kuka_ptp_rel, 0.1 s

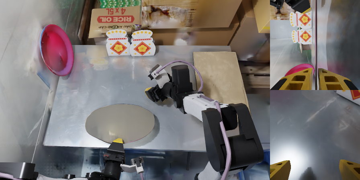R joints 11 102 48 9 -25 -23, 405 -74 55, 55 55 -63, 71 -71 0, 61. L joints -91 72 9 6 -74 32, 160 58 78, 96 -16 -23, -23 0 -97, 6. Camera -12 -27 825, 46 4 -89, 1 -100 -4

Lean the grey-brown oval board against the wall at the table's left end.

R: GRIP(60.9)
L: PTP_REL {A1 3.09, A2 -1.74, A3 2.23, A4 -6.45, A5 1.19, A6 -3.64}
L: GRIP(0.0)
